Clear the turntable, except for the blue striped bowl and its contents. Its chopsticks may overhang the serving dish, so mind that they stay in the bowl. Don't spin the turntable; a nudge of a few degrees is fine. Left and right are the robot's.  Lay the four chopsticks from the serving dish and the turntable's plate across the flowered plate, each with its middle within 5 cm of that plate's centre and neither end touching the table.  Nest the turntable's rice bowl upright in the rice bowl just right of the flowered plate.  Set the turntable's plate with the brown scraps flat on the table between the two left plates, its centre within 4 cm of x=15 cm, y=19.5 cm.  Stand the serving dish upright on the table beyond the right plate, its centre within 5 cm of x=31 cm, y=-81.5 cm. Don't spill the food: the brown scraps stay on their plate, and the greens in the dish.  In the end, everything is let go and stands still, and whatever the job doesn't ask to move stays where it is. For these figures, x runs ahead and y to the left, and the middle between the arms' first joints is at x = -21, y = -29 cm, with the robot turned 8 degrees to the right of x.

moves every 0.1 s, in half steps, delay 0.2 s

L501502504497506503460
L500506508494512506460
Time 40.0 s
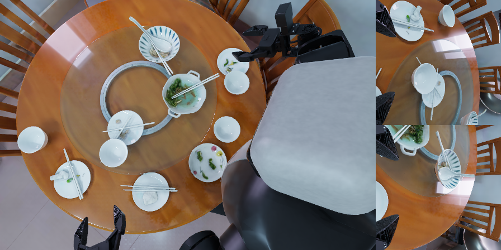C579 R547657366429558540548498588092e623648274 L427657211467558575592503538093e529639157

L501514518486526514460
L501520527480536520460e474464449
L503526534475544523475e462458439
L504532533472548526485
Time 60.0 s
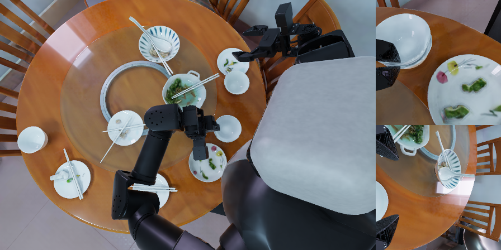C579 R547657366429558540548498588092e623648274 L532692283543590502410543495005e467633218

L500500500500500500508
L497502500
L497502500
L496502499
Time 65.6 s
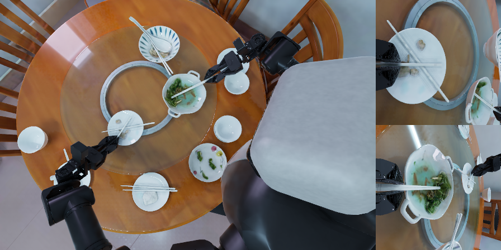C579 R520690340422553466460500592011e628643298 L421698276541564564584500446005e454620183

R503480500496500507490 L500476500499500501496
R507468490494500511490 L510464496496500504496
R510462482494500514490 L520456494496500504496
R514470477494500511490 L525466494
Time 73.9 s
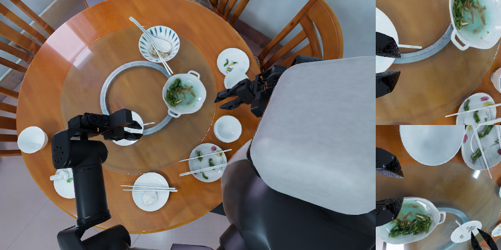C579 R531682311437577491427445540034e656618299 L449686281545589504519495402022e450618198

R476512541535478490500 L442496524503500508500
R479516521520488494500 L475512511
R480520509507496499500 L496518507
R487514499 L501514501
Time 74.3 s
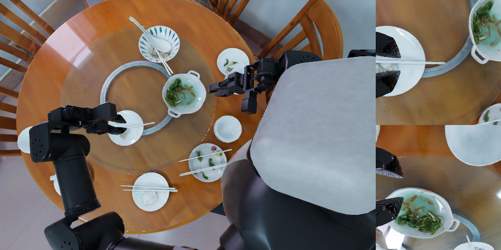C579 R527684323444583505418444510034e649620312 L434684286538592506518499402022e448613207

R494506497 L503508500e496494499
R499500496 Le496492496
R499502496 L496502496
R499502496
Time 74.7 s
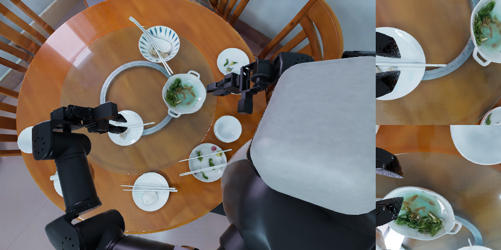C579 R525686324444583506417444508034e646623313 L434686287538592506518499402022e448613208

R500500494
R500500494
R499500496
R499500496
R499500496
R500500497
R500500497
R494508497 L503510500
R490516496 L504520501
R483526497 L508534500
R479530499 L514540503
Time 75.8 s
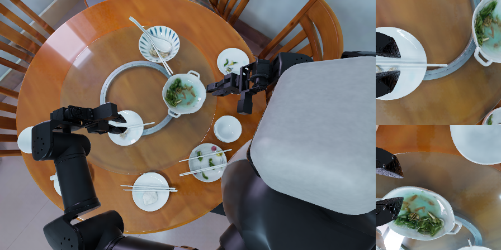C579 R524687324444583506417444508034e646624312 L434687287538592507518500402022e448613208

R477532500 L516542501
R477532497 L514542500
R480528497 L513538499
R483522497 L511532500
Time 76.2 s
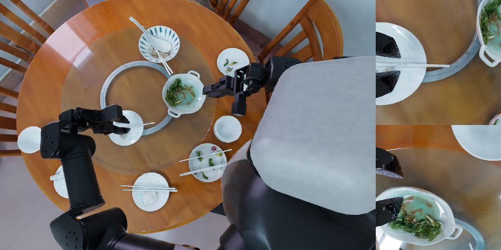C579 R520693324444583506417444508034e642628311 L435694287537592507518500402022e449615209

R490512499500500500466 L510518501500500500478
R497504497499498501466 L506508500500500500478
R500500497499498501475 L503502500500502500485
R501500501499500499494
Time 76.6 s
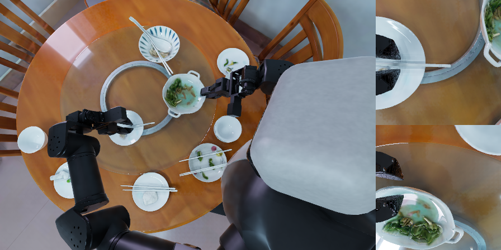C579 R517696324444583506418444507006e639631311 L437699288538592507519500402005e450616210

hold
hold
hold
R501494499501502501496 L503492500
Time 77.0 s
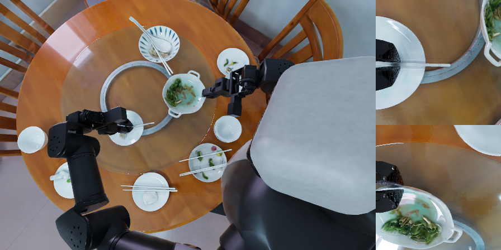C579 R518696324444583505417444507005e639631311 L437699287538592507518500402005e450616210

R503486500500502503496 L501480499
R504476499500500506496 L510466496
R503466500501498507496 L517456491
R500466497501498507496 L524464490
